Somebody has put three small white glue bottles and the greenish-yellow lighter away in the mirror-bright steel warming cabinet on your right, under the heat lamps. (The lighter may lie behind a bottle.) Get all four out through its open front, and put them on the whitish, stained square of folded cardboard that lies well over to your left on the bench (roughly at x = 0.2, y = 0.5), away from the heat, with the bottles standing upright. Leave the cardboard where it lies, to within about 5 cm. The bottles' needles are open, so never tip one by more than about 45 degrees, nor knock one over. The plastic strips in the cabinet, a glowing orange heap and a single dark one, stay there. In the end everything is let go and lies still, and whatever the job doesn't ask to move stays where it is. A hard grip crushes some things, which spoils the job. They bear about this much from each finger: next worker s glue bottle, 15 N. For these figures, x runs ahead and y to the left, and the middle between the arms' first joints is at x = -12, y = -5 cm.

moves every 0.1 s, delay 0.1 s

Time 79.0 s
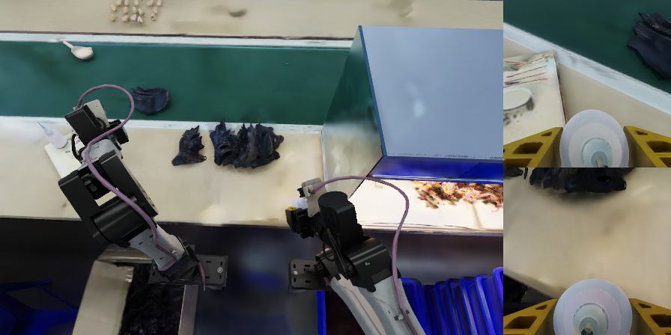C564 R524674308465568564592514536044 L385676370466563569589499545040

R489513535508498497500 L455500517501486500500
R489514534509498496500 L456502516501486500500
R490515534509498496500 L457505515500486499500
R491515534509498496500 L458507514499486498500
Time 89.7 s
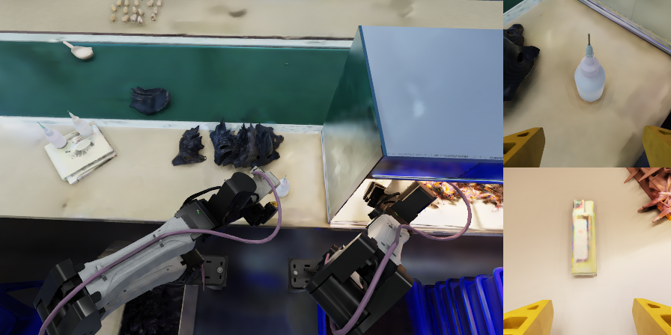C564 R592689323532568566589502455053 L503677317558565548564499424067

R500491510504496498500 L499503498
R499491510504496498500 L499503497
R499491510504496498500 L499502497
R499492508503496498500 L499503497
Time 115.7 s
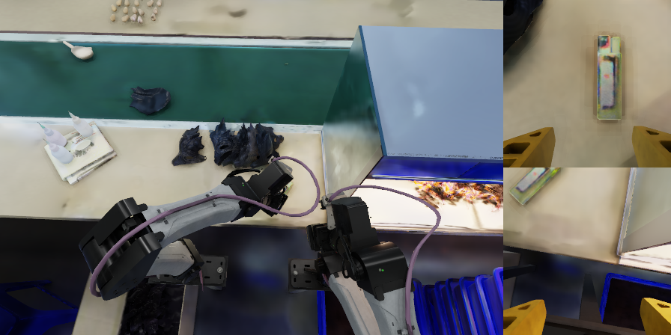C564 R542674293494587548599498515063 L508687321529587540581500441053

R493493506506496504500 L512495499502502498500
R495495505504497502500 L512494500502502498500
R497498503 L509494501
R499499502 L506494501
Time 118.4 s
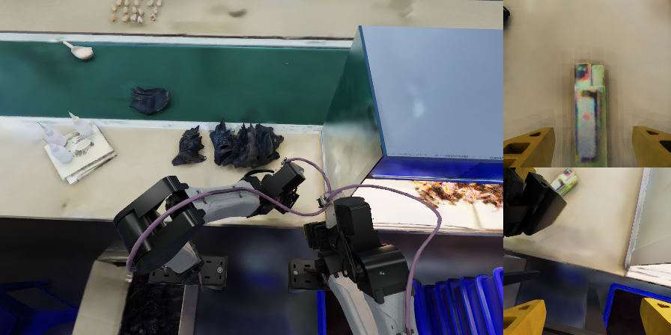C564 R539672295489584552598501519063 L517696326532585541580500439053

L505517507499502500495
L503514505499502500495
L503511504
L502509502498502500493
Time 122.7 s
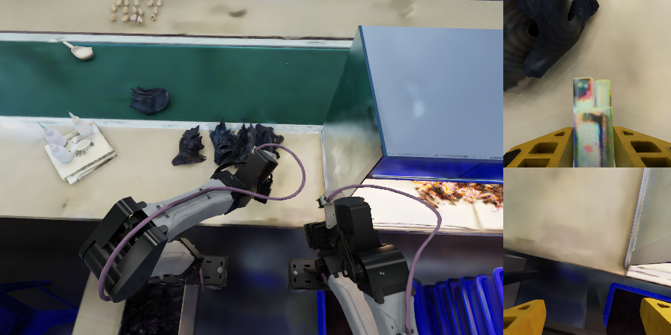C564 R540672295489585552598501519063 L499689331526585546591494459025

L448509492495485504500
L449510491494486504500
L450511491494486504500
L450511490493486504500
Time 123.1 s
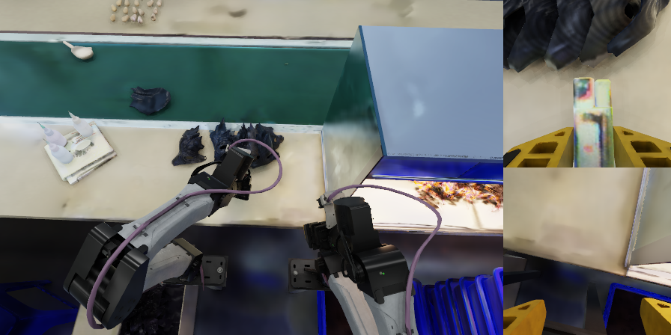C564 R540672295489585552598501519063 L483688332517585549597494476025

L452511489493487504500
L453511489493487504500
L453512489493488504500
L454512489493488503500
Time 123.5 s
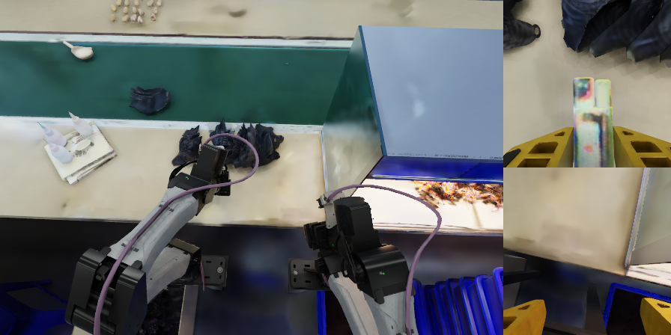C564 R540672295489585552598501519063 L467687333506587549600495497025

L455511489493489503500
L457510490494489503500
L458509491494489503500
L458508493495490503500
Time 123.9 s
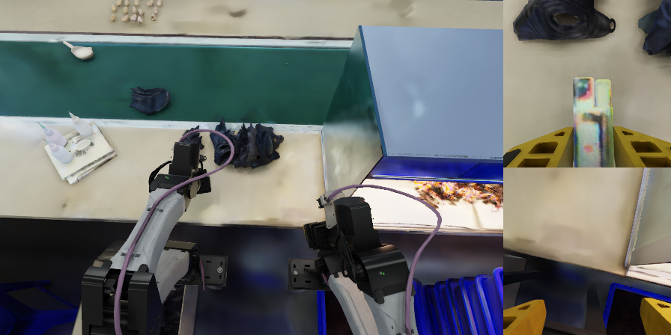C564 R540672295489585552598501519063 L450688332494588547598497518025

L458506495495490502500
L459505499495490502500
L460503504496490501500
L460500509498490502500
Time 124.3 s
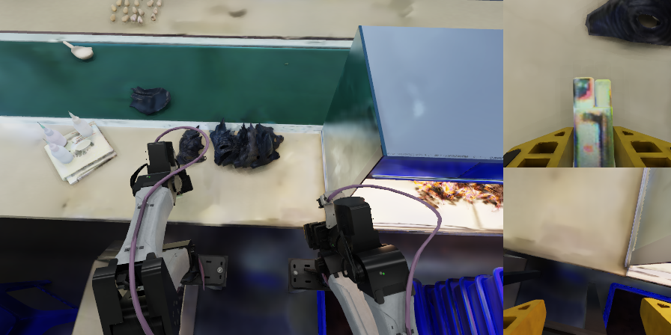C564 R540672295489585552598501519063 L437689331486590541594500533025

L459498513500490502500
L459498516501491502500
L458498519501491502500
L459498521501491502500
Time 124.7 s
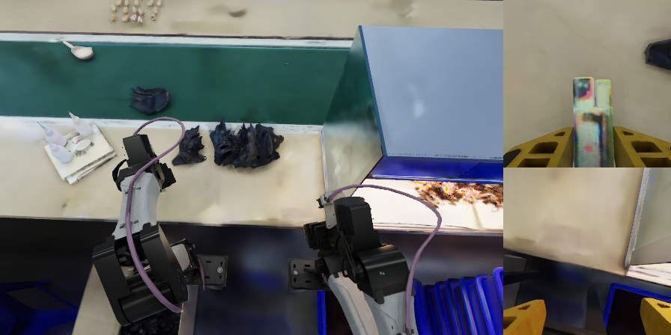C564 R540672295489585552598501519063 L421688334478590537587501549025

L459498522501491502500
L458499522502490502500
L457500521502489502500
L457501521501489502500
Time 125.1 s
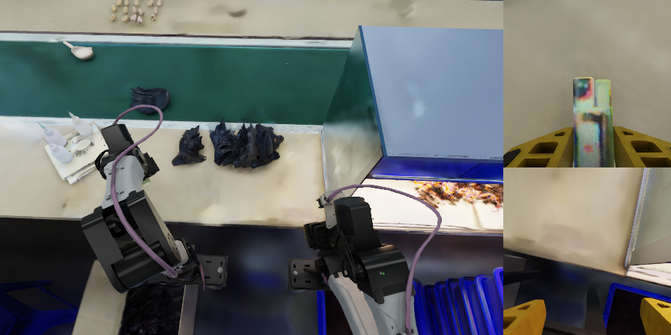C564 R540672295489585552598501519063 L410687340474590535582501558025

L457501521501488502500
L456501520501488502500
L455502519501487503500
L455503518500487503500
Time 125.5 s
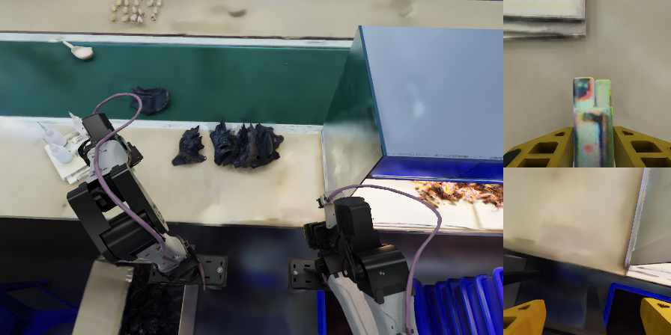C564 R540672295489585552598501519063 L397686348469589533574500567025

L456504518500486502500
L456505518500486502500
L456507516500486502500
L457510514499486501500
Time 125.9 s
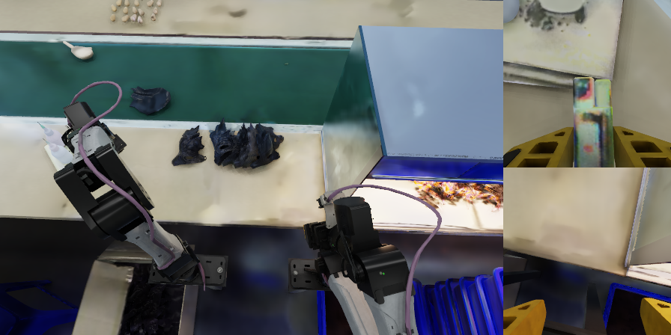C564 R540672295489585552598501519063 L383684356463587532565499576025

L458512513498486501500
L459514514498486500500
L462516513498487500500
L474516507497490500500
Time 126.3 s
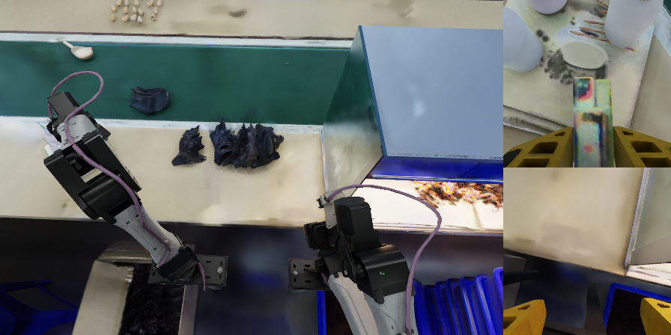C564 R540672295489585552598501519063 L368685364457586529553498585025

L480520504497492500500
L484522503497493499500
L483523505497494500500
L483522504497494500500
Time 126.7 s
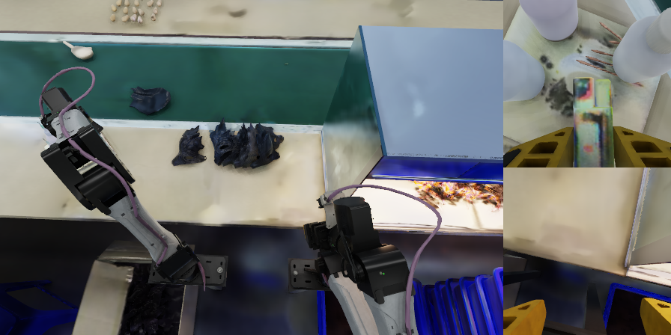C564 R540672295489585552598501519063 L362687367455585527547497588025

L489519501497495500500
L493519499497497500500
L496520498496498500500
L496522498496498500500
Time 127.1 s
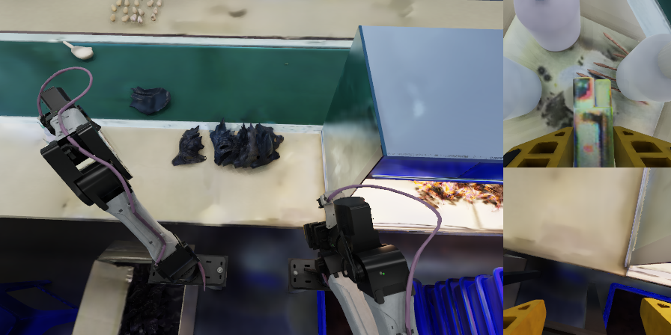C564 R540672295489585552598501519063 L360689368455585526545497589025

L495525499497498500500
L495524500497498501500
L495523500
L496520499
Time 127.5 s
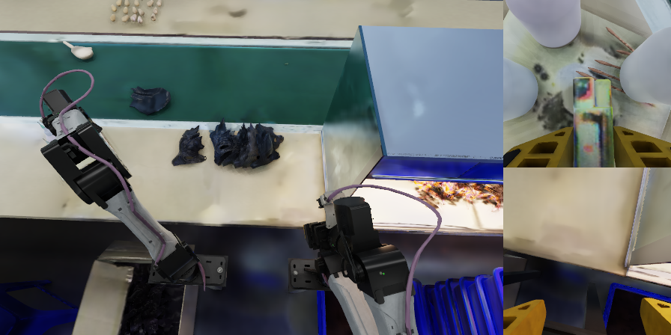C564 R540672295489585552598501519063 L360691369455586525544497590025

L497519498
L498518497497499500500
L499519497497499500500
L499519497497499500500
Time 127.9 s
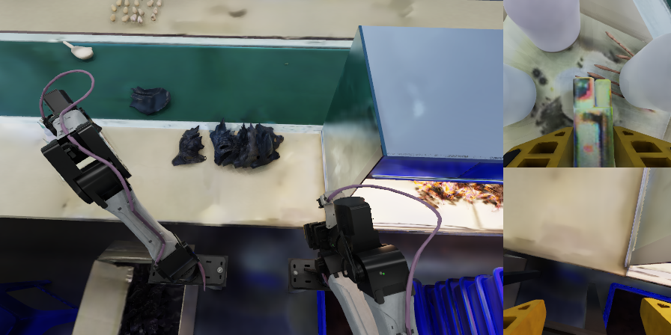C564 R540672295489585552598501519063 L359692369454585526544497590025

L499519496496499499500
L500518496496499499500
L501512496497500499500
L501504497
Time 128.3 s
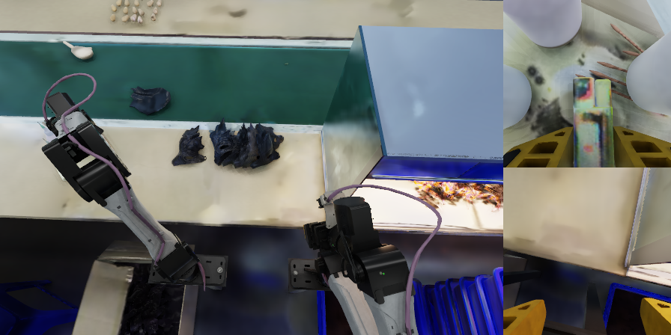C564 R540672295489585552598501519063 L359696369454586523544499590025

hold
hold
hold
hold
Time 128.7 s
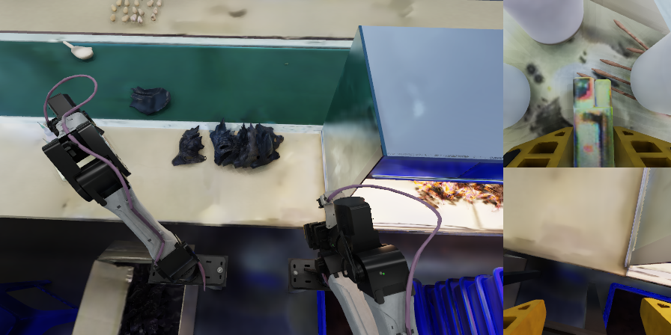C564 R540672295489585552598501519063 L358697369454586523543499590025

hold
hold
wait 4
L501499499499500500527
L501499499499500500527
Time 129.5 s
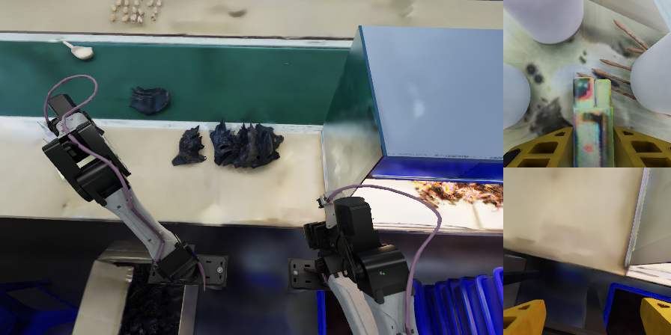C564 R540672295489585552598501519063 L359697369454586523544499590030

L500499499500499500517
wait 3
L502493498
L504486497
L510473495
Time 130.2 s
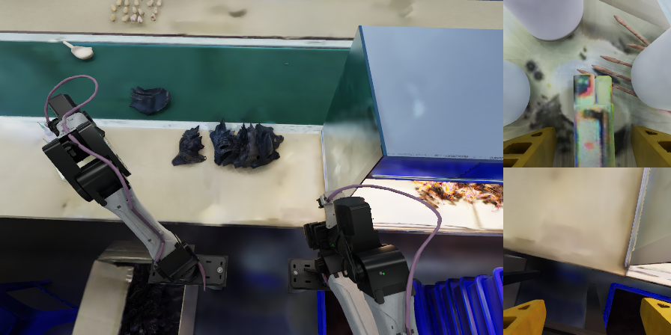C564 R540672295489585552598501519063 L359697367455587522544500590051

L513460496
L515449499503500502500
L515445499504500502500
L516453501503501501500
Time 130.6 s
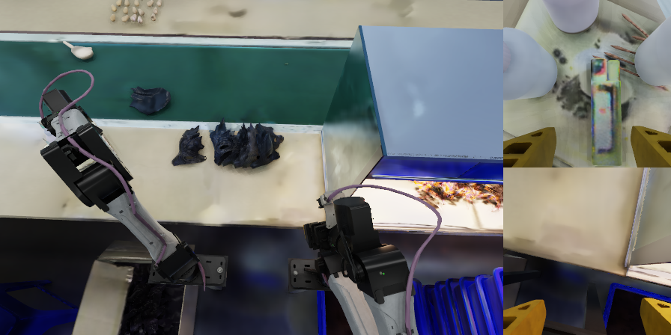C564 R540672295489585552598501519063 L362687364455587520543501591051

L516459503
L510471507503501501500
L505479509504500502500
L501484511504500502500
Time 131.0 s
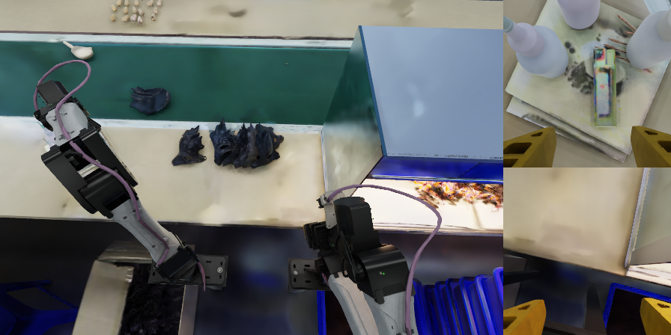C564 R540672295489585552598501519063 L366679361456588519543502590051

L500485512505500502500
L499484513505501503500
L498484514506501503500
L498485513505501503500
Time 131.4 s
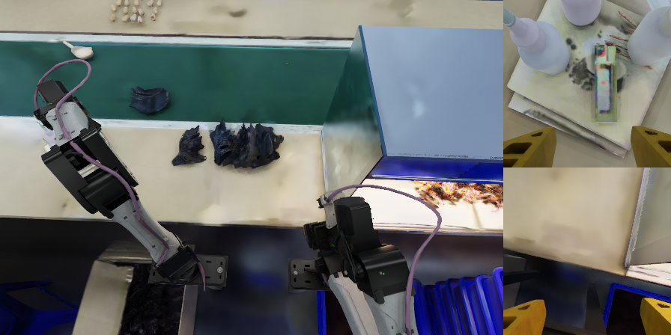C564 R540672295489585552598501519063 L367678361456588518542502590051

L498489509504501502500
L498493506503500502500
L499496503
L500498502
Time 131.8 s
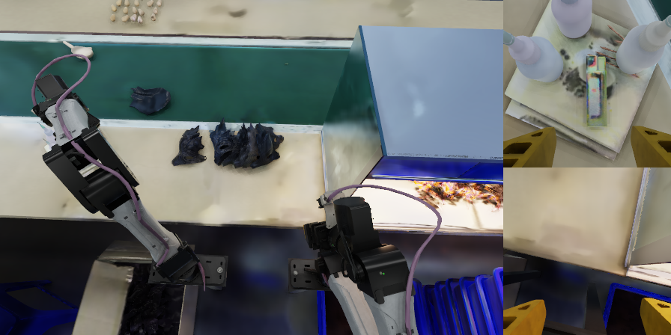C564 R540672295489585552598501519063 L366676364454586521543500590051

hold
hold
hold
hold
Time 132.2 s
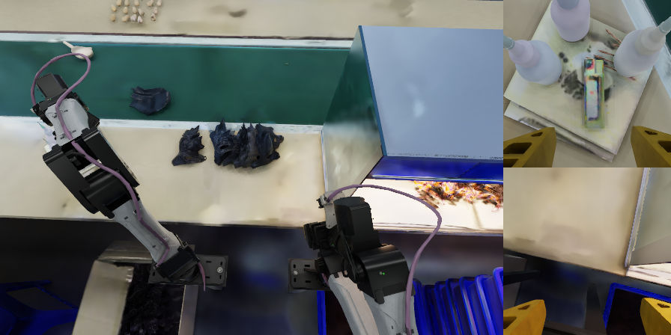C564 R540672295489585552598501519063 L366675364453586522543500590051

L500502499
L500502499
hold
L501502499
L501502499
L501502499
L501502499
L501502499
L501502499
L501502499
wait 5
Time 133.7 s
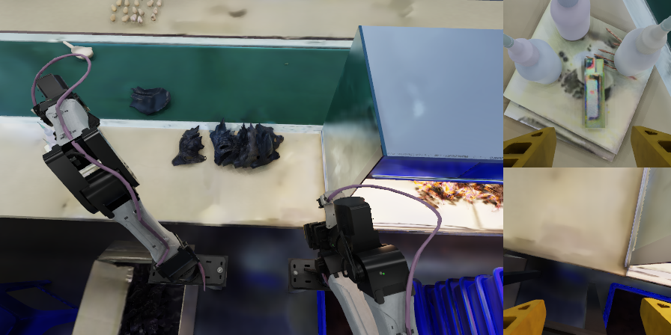C564 R540672295489585552598501519063 L366675364454586522543500590051

done
